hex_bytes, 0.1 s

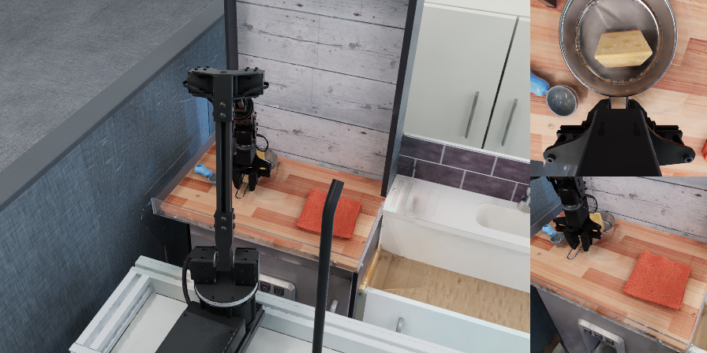R -42 741 915, 0 100 3, 97 1 -23, 19. Camera 767, 0 62 78, 100 1 0

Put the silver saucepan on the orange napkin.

8078037E18008077FFFFF
